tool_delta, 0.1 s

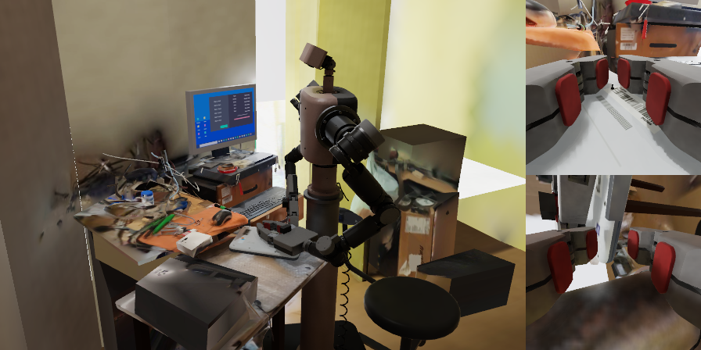R 129 898 1778, 0 47 -88, -1 88 47, 46. L -7 869 1769, -65 6 76, 76 -1 65, 21. Camera 919, 0 34 94, 100 0 0

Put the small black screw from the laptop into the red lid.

R500500500500500500498 L497500500500500500499
